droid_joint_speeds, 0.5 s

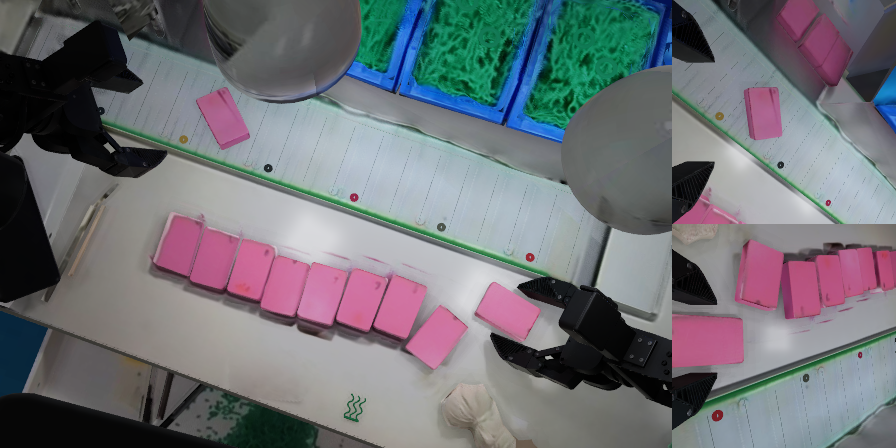R joints -16 -71 53 -98 -26 1 38, 350 -246 5, 14 63 -76, 98 -21 1, 64. L joints 1 33 -9 -125 -25 64 -68, 409 231 77, 34 -41 -85, -77 -64 0, 89. Camera 173 -80 998, 20 7 -98, 33 -94 0

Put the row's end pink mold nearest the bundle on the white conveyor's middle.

[0.01, 0.00, 0.00, -0.01, 0.00, 0.00, -0.01, 1.00, 0.00, 0.00, 0.00, 0.00, 0.00, 0.00, 0.00, 0.17]
